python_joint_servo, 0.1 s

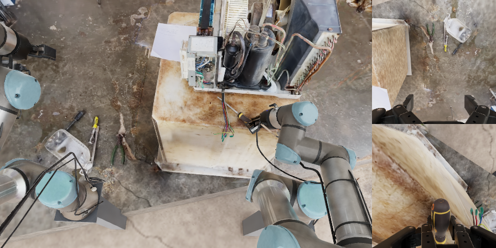R joints 75 -124 153 -134 -67 -56, 319 -259 23, 33 32 -89, -70 72 1, 31. L joints 73 -125 111 -102 -82 -15, 375 483 321, 46 1 -89, 0 100 1, 88. Camera -187 -7 998, 45 1 -89, 4 -100 1
right.servo_j([1.304, -2.164, 2.667, -2.334, -1.162, -0.976])
right.gripper.move(0.031)
left.servo_j([1.274, -2.186, 1.941, -1.779, -1.433, -0.266])
left.gripper.move(0.088)

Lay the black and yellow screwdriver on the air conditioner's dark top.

right.servo_j([1.053, -2.378, 2.639, -1.979, -1.108, -1.245])
right.gripper.move(0.000)
